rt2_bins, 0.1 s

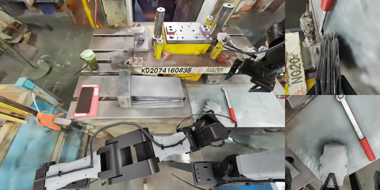R 322 -408 182, 11 -3 -99, -60 -80 -4, 97. L 240 -336 43, 69 -65 -31, -22 22 -95, 19. Camera 57 2 565, 49 -2 -87, -2 -100 1

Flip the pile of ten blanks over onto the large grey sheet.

0 128 128 128 128 128 128 1 128 128 128 128 128 128 255
